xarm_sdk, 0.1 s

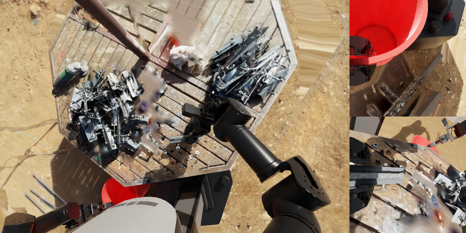R 217 -111 52, -31 73 -60, 85 -7 -53, 38. L -107 489 -96, -23 -30 -92, -40 90 -19, 9. Camera 242 -267 850, 11 22 -97, -22 -94 -25
right.set_servo_cartesian([217.5, -110.6, 52.5, -138.8, -36.8, 57.5])
right.set_gripper_position(347)
left.set_servo_cartesian([-107.3, 489.4, -95.9, -168.1, -19.3, -160.1])
left.set_gripper_position(78)

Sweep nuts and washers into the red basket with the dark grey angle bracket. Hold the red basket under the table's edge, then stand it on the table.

right.set_servo_cartesian([217.6, -110.4, 52.4, -138.9, -36.8, 57.6])
right.set_gripper_position(0)
left.set_servo_cartesian([-92.8, 461.2, -94.7, -167.7, -19.6, -158.7])
left.set_gripper_position(0)
